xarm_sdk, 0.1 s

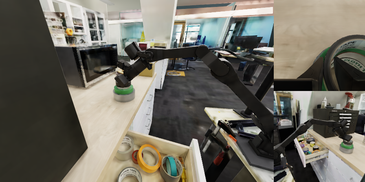R 640 -99 107, 74 0 -68, -1 -100 -1, 11. Camera 381 383 334, 27 -85 -45, -95 -31 1
arm.set_servo_cartesian([640.1, -99.2, 107.3, -179.2, -47.4, -1.1])
arm.set_gripper_position(106)

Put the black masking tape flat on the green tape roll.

arm.set_servo_cartesian([639.7, -98.8, 105.1, -179.6, -47.6, -0.9])
arm.set_gripper_position(0)
